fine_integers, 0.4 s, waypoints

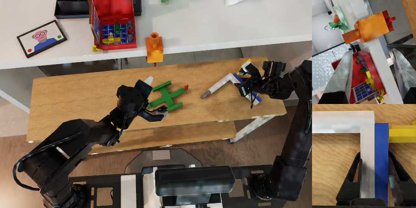R 448 -351 -169, 57 32 -75, 56 -83 7, 32. L 355 57 42, 82 -44 -38, -22 36 -91, 50. Camera 6 55 705, 38 -3 -93, -6 -100 0
44773,-35053,-16891,-26808,-8569,-10310,3196,35512,5701,4152,-9049,19650,-11671,5009

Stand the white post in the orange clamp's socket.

44741,-35071,-14737,-26878,-8441,-10264,0,35520,5701,4170,-9048,19641,-11674,5040
